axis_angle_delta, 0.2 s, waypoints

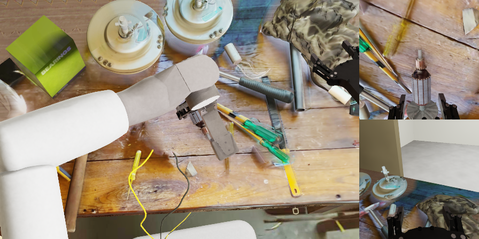R 471 -337 224, 94 25 -24, 26 -97 0, 70. L 450 -47 64, 15 -3 -99, -30 95 -7, 57. Camera 100 49 1030, 32 -5 -95, -16 -99 0

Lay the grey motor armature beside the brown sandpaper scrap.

left position: 0.1 -0.2 -1.6; rotation: 0.96 -0.04 0.27 1.6; gripper: 5.8
